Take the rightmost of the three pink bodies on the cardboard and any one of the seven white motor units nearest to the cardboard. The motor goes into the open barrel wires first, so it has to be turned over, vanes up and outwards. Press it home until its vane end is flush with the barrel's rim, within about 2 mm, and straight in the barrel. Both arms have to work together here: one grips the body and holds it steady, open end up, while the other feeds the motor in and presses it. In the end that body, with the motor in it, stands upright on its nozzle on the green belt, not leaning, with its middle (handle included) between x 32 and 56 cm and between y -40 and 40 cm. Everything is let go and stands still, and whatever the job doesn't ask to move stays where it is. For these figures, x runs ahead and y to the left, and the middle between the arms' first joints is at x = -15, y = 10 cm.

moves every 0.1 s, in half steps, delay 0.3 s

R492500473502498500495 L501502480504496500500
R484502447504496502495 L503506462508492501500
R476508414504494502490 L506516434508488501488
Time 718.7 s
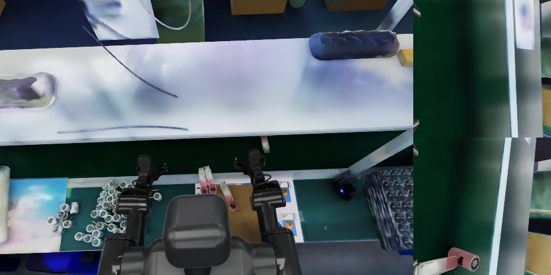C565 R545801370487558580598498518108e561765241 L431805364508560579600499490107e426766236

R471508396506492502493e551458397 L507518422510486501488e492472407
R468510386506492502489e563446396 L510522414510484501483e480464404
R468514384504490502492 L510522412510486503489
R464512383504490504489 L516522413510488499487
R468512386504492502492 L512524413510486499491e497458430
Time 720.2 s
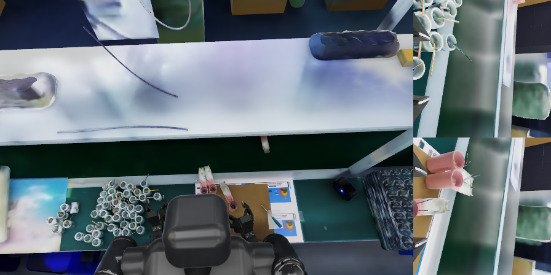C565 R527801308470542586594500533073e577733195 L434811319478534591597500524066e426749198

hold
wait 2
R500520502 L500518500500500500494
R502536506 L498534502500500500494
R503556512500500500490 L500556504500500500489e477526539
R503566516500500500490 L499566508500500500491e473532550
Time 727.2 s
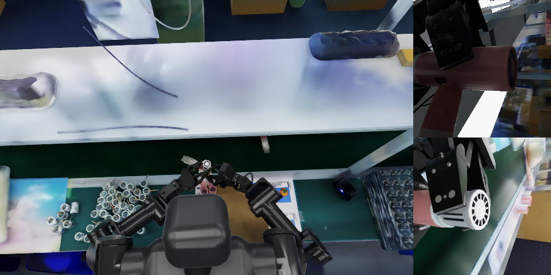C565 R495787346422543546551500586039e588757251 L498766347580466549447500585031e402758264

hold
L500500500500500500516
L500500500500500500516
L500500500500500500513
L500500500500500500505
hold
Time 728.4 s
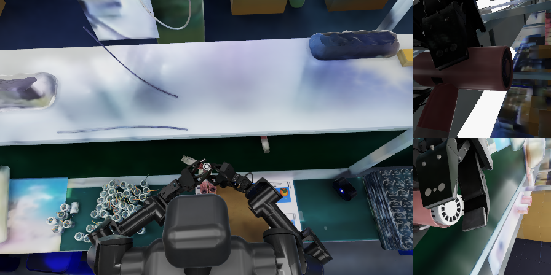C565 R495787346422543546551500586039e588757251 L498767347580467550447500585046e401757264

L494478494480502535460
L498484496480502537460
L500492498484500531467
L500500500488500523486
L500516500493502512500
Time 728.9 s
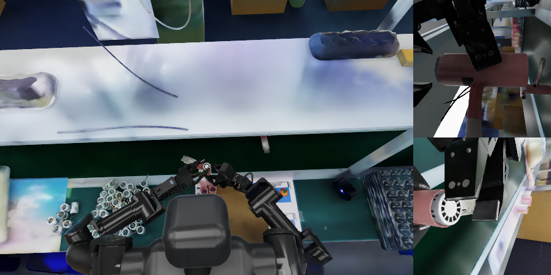C565 R495787346422543546551500586039e588757251 L497764346585496553447501585025e385746264

L498522502
L498528500
L500528496
L500524498
L500522498
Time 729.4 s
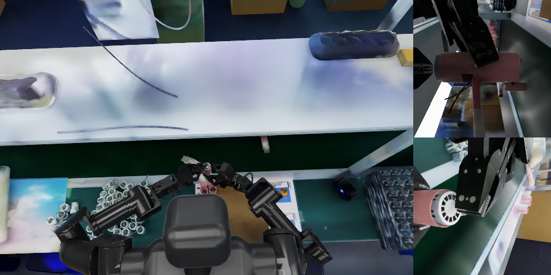C565 R495787346422543546551500586039e588757251 L496766346584511552447499585000e382741267

L500522498
L498520496
L494502494
L491484491
L492488495
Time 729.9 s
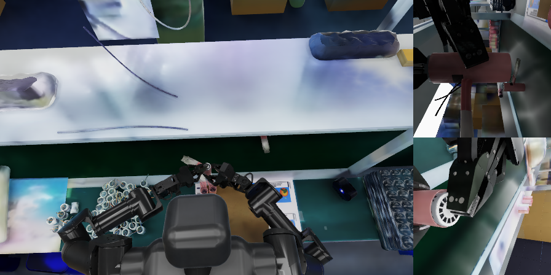C565 R495787346422543546551501586039e588757251 L497769346585510552448499585000e383742266

L496496502
hold
hold
hold
L502500502
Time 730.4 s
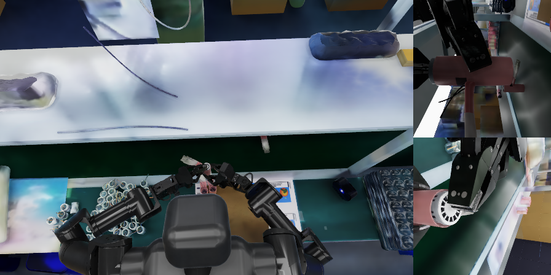C565 R495787346422543546551500586039e588757251 L496767345585511552448500585000e381741266

L506498504
L506506502
L504516500
L502526498
L502532496
L500530496
R498496500 L500526494
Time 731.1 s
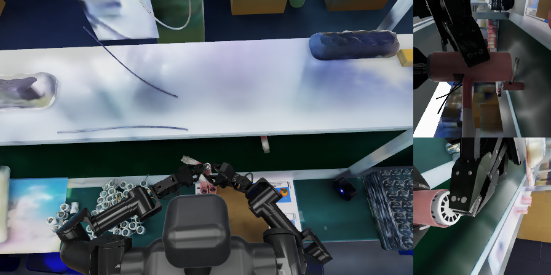C565 R495787346422543546551501586039e588757251 L496768346584511553447499585000e382742267

R498494500 L497500492
R498496500 L493472489
L494476494
R502504500 L498488500
R502504500
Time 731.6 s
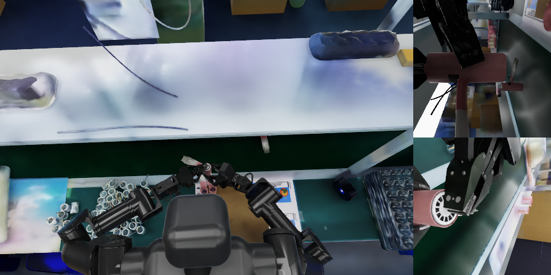C565 R495787346422543546551500586039e588757251 L496769346584511552447500585000e382743266

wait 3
R508506527500504500490 L471486480500500502525
R518510555500510500490 L440470462500500500525
R528512588502516500490 L429464457500500500540
R533514608502518500490 L431466453500500500531
R534518615500520500490 L462480471500500500519
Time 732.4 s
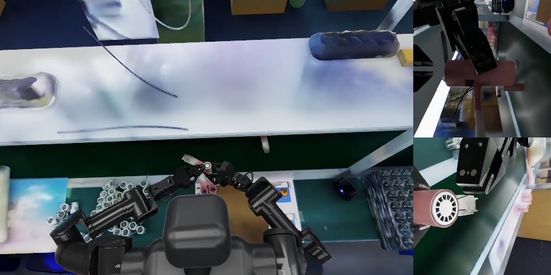C565 R497788351424543548554501584039e586758254 L489764342584512552447500585019e377736263

R534518617502520500490 L491498489498500500507
R524546596502516500490
R517574577500512500490
R503604538
R493614516
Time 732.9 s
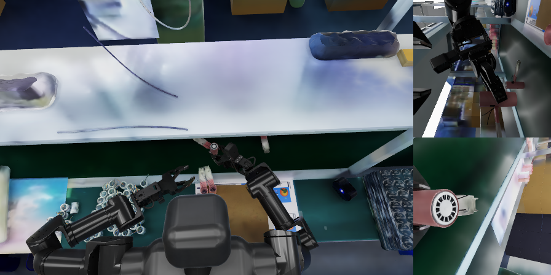C565 R504794376432542560566500575039e578760265 L481760336584512552447500585049e369725258

R492610501
R494592500
R498560500
R498538500
R498520500
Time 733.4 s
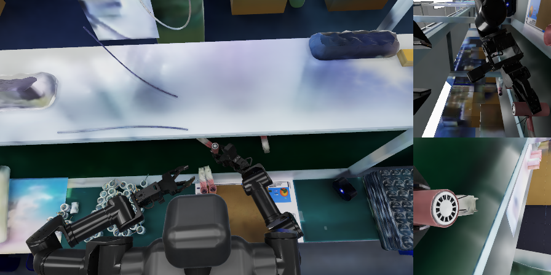C565 R505819384434542562569500573039e568762273 L481760336584512552447500585049e369725258

R496512500e507494515
R496506500e509494511
R500504498
R500504496
R500504496
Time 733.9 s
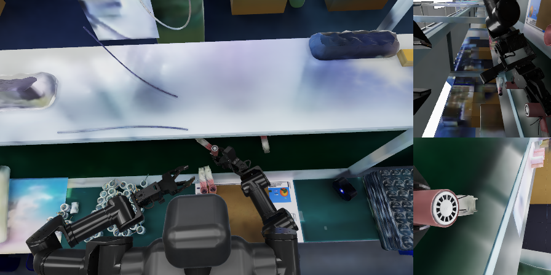C565 R505826385434542562569501572039e564761277 L481760336584512552447500585049e369725258

R500504496
R500504496
R500504496
R500504498
R500504498
R500504498
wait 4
R500502498500500500515
R500502498500500500515
R500502498500500500513
R498492504502500500505
R500492504
R500494504
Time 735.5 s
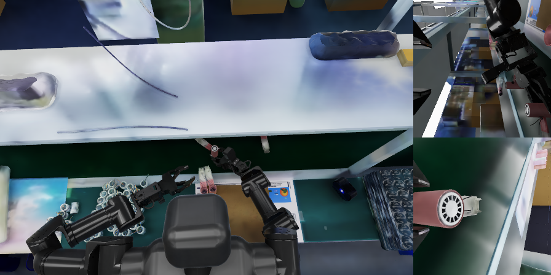C565 R505827384434543562569500573050e565761278 L481760336584512552447500585049e369725258

hold
R511484493500500500506
R519470483500500500506
R532454472500500500514
R536446464500500500511
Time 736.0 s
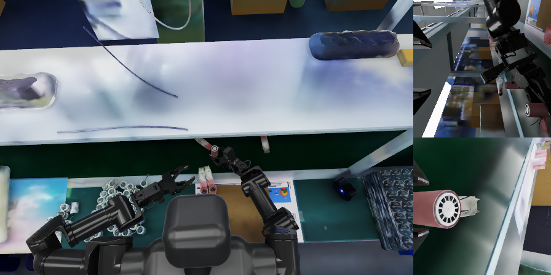C565 R505826384434543562568500573054e566761277 L481760336584512552447500585049e369725258

R536446466502500500515
R532452468500500500510
R524464476500500500509
R517474483500500500505
R509488491
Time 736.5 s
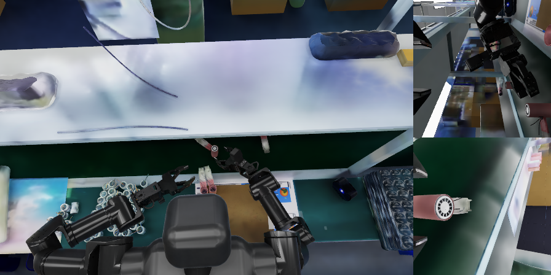C565 R513814377434543562568500573072e578760267 L481760336584512552447500585049e369725258

R504496498
hold
hold
hold
hold
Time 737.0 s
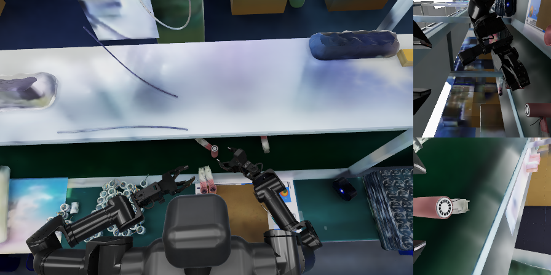C565 R516810374434543562568500573079e583759263 L481760336584512552447500585049e369725258

hold
hold
hold
hold
hold
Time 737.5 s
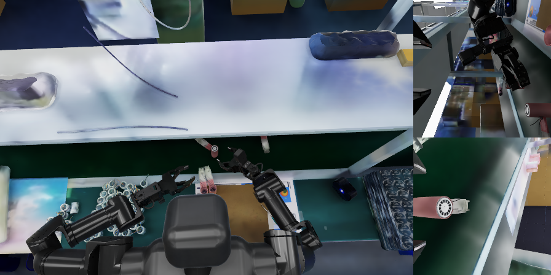C565 R516810374434543562568500573079e583759263 L481760336584512552447500585049e369725258

hold
hold
hold
hold
hold
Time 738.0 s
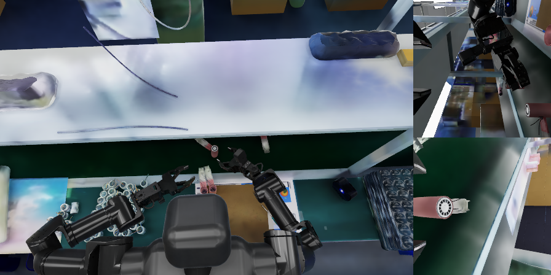C565 R516810374434543562568500573079e583759263 L481760336584512552447500585049e369725258

done
